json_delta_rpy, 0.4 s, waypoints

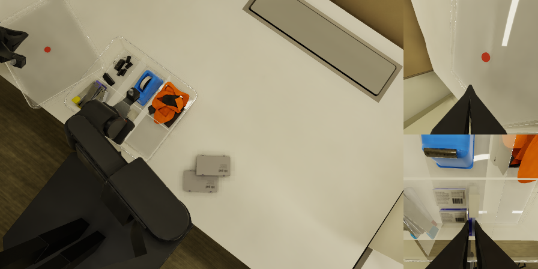R 387 20 36, 0 0 -100, 1 -100 0, 10. L 431 412 53, 70 1 -71, -71 0 -70, 0. Camera 432 -232 832, 10 7 -99, 60 -80 0

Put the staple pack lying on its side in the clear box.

{"right": {"position": {"x": 0.7, "y": 0.4, "z": 0.0}, "rotation": {"roll": -0.1, "pitch": -0.2, "yaw": -0.2}, "grip": 0.20}, "left": {"position": {"x": -0.1, "y": -0.1, "z": -0.1}, "rotation": {"roll": -0.1, "pitch": 0.0, "yaw": 0.1}}}
